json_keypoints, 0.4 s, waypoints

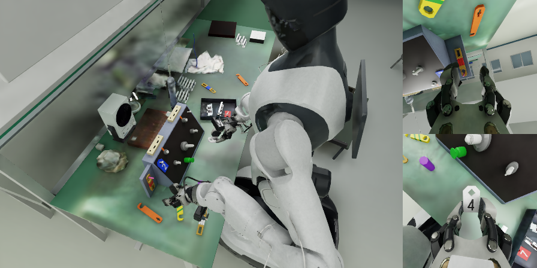R 258 -11 106, 50 52 -70, 74 -67 3, 35. L 309 362 149, 79 13 -60, 2 97 24, 45. Camera 48 628 995, 26 -56 -79, -91 -41 0
{"right": {"points": [198.7, -72.5, 190.4, 237.6, 7.7, 105.5, 278.6, -29.1, 107.4]}, "left": {"points": [215.1, 346.3, 221.1, 310.1, 394.0, 156.5, 308.7, 330.6, 140.7]}}

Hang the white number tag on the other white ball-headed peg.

{"right": {"points": [225.3, -93.9, 197.7, 314.8, -41.0, 137.0, 323.8, -58.8, 137.9]}, "left": {"points": [214.9, 346.3, 220.9, 309.9, 393.9, 156.3, 308.5, 330.8, 140.6]}}
